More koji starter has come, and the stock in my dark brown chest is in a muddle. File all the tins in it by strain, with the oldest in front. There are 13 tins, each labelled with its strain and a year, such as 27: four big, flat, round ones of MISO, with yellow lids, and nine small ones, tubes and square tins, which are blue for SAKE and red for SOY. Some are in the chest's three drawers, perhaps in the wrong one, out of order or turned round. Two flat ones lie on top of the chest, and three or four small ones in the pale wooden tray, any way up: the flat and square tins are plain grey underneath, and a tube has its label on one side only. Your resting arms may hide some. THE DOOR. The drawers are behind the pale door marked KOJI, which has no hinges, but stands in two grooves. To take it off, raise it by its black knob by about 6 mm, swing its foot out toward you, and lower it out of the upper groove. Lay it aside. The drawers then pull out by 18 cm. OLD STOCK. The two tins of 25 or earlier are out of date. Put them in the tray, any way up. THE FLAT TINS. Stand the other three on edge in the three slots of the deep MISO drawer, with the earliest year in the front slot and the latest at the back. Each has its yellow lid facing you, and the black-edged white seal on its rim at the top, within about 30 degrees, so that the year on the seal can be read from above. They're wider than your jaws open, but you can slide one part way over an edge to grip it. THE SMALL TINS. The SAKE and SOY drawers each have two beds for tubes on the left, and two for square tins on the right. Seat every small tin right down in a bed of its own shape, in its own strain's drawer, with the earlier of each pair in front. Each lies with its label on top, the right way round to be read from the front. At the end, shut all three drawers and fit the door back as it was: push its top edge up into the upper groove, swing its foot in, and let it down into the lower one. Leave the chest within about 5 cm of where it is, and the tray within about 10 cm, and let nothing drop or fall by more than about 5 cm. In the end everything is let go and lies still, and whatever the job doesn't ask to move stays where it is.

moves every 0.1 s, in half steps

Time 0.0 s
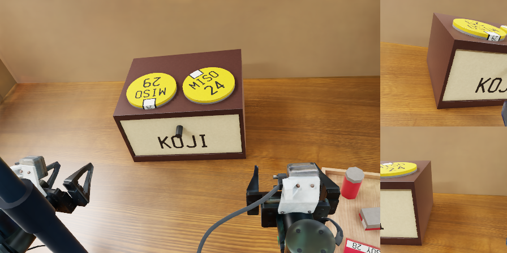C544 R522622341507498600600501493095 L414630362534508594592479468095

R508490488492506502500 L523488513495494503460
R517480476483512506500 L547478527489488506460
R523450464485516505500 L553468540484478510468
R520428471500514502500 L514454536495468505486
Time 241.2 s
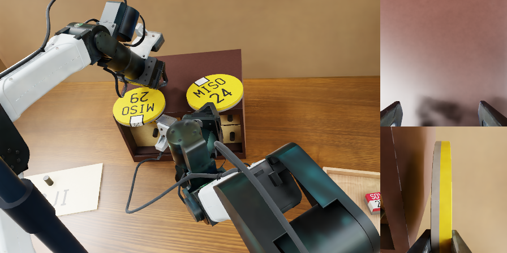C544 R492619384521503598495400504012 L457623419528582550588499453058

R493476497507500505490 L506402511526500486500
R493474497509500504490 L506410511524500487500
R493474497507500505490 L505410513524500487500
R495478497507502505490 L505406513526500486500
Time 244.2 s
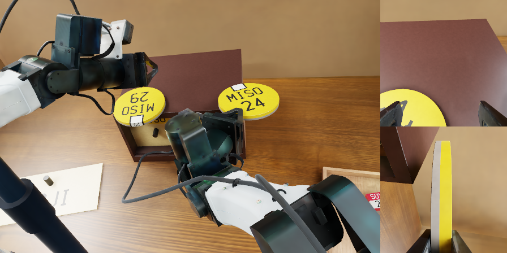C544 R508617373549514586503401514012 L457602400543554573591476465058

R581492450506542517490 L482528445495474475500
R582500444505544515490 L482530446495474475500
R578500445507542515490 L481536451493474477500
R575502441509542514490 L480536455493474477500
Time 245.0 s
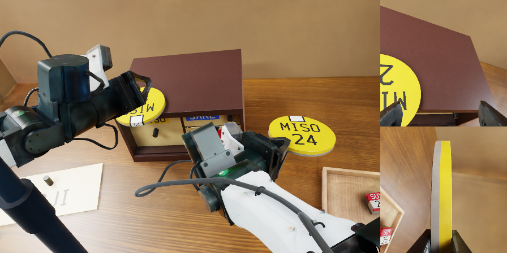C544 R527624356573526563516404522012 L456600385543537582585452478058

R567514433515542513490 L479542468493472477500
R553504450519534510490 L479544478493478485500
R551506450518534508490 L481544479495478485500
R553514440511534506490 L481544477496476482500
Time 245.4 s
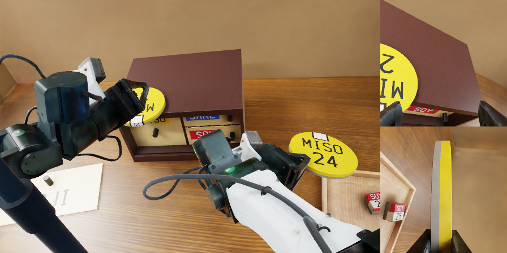C544 R535629346581532549525405519012 L456601380539530587579440485058

R561524430509536504490 L482546471496476480500
R548516447513530503490 L479544480495478487500
R548526439507528503490 L478544484495478485500
R552540426500528500490 L480544484496478482500
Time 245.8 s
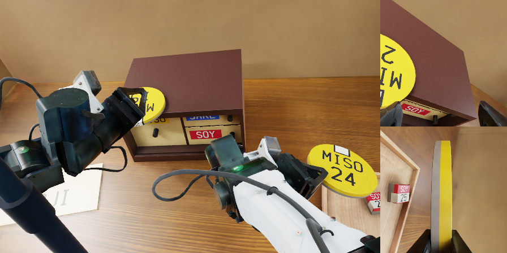C544 R541632339586534539532406512012 L455602376536524590572431490058

R557550414496530501490 L481548479496478480500
R545542431496524501490 L480548484495480487500
R539548434496522501490 L479548486495478487500
R539558432494522499490 L480550484498476482500
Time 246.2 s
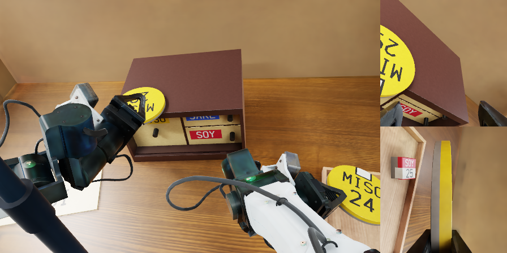C544 R547638330589536529535407509012 L455603373532518593563423494058

R542566428492522500490 L480552484498476480500
R531576444494516499490 L478560484498472480500
R520586459493510497490 L479564486497470476500
R515572466487506495490 L479566490495474485500
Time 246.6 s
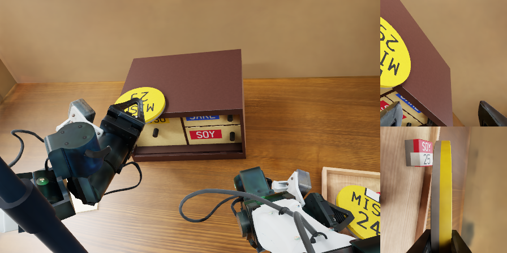C544 R550649326589538525538408504012 L455605371525510596549413497058

R515546464484506493490 L478572494496472482500
R514520468489506494490 L478570494499470476500
R514512470491506494490 L481582496497468476500
R514512470491506494490 L479586496497466476500
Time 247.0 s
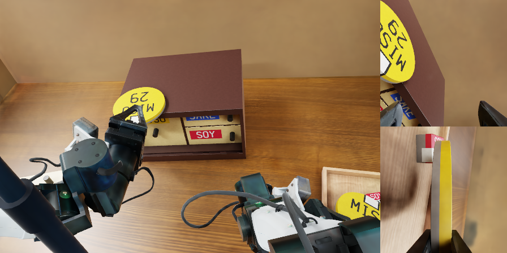C544 R550652326589539524538408505012 L455609370514503599531405499058

R514512470491506494490 L478586501499466474500
R512512471491504494490 L477588505499466474500
R510506478492504493490 L476590511499466476500
R507500486495502495490 L478586513497470478500
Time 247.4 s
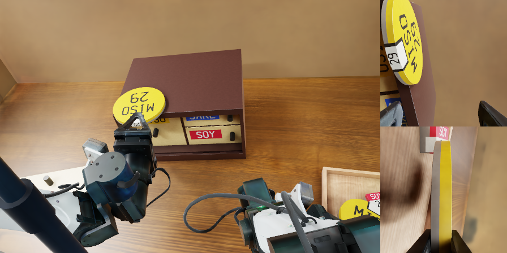C544 R551654323590539521538408508012 L454616372499499600509400499058

R506498491497502495490 L477576509497476486500
R505498493 L478558513496482493500
R502496498 L479546517497486497500
L482538520498488498500
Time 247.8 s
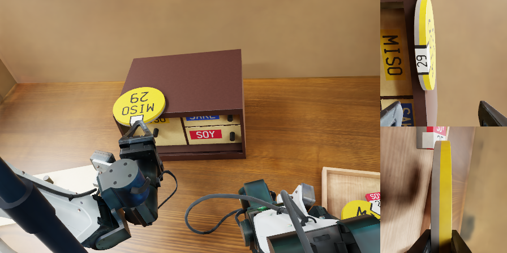C544 R552653322591537520536407508012 L454622374492499600501400499058

L484534522498490500500
L488530521496492501500
L490528521496492501500
L490528522498492498500
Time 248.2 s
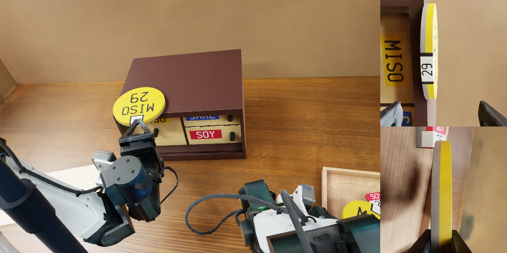C544 R552653322591537520536407508012 L453623376488499599498400498058

L492530518496494501500
L492526512
L493522508
L491522506497498505500
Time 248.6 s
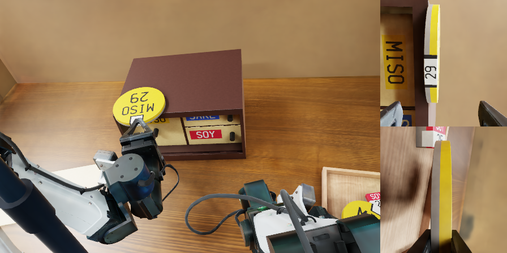C544 R552653322591537520536407508012 L453624378487499599496400498058

L491522506497498507500
L491524506497498507500
L493522504495498507500
L494516501497500507500
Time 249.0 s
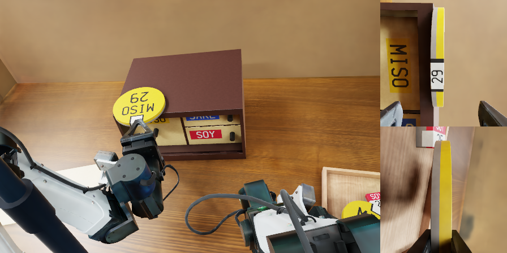C544 R552653322591537520536407508012 L452625378486499599497400499058

L496510499
L496508499
L497510497
L498506498
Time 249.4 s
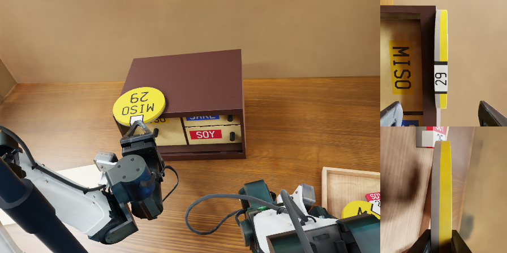C544 R552653322591537520536407508012 L451626378485500599498400499058

hold
hold
hold
hold
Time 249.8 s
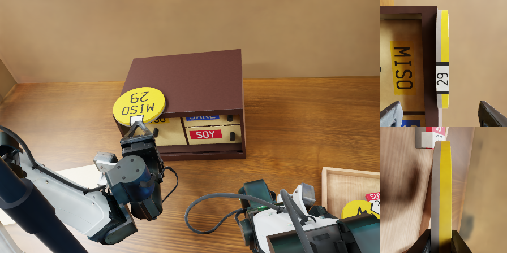C544 R552653322591537520536407508012 L451627378486500599499400499058

hold
hold
R500510500
R500518500
R500524500
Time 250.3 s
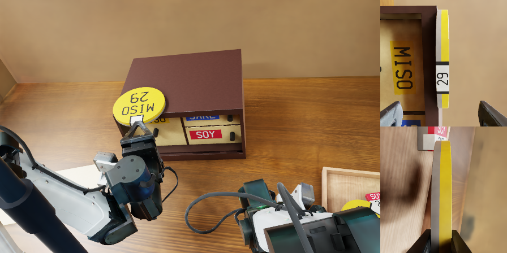C544 R551654323591537520536407508012 L451627378486500599499400500058

R501526496
R502526489498500500490
R503528485
R502530481494500501490
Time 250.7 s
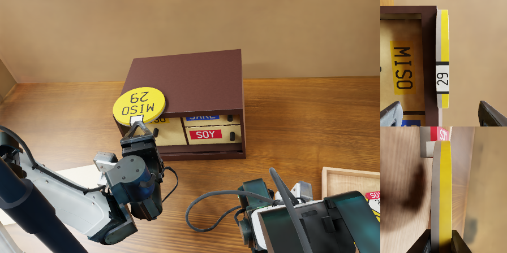C544 R551656325591535521535406504012 L451627378486500599499400500058

R502534479490500502490
R501532477491500504490
R499532478491498506490
R499530478490498508490
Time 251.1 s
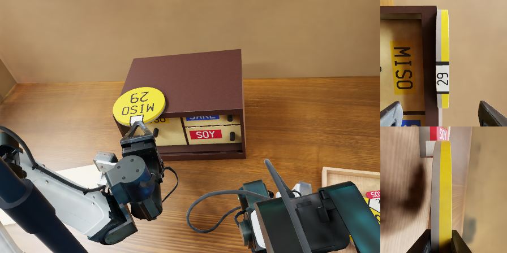C544 R552656325592533521534406503012 L451627378486500599499400500058

R499530478490498508490
R499528478490498508490
R499528478490498508490
R498526482490498508490
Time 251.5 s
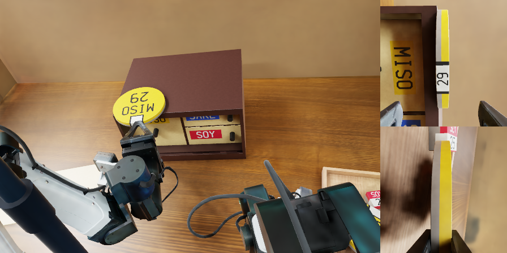C544 R552659323591537521536407506012 L451627378486500599499400500058

R498512492495500503490
hold
hold
hold
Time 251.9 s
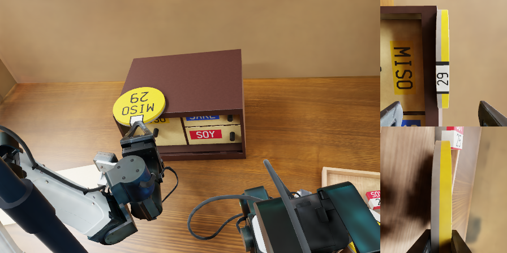C544 R551660323591537520537407507012 L451627378486500599499400500058

hold
L496500517
L492498530500502498500
L494498532
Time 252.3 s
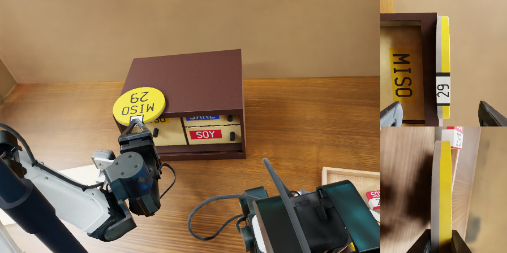C544 R552660323591537520536407507012 L449627381485500599500400500058

L502498530
L508494527501506496500
L508494527
L512492520
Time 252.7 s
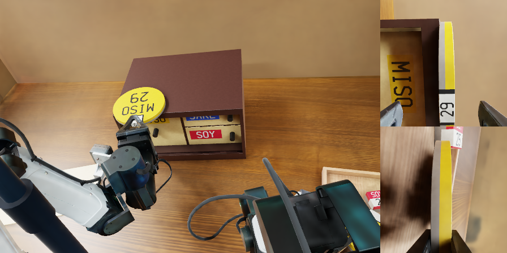C544 R552660323591537520536407507012 L448628385486500599500400500058

L514492517
L514490519
L511488524
L512486526
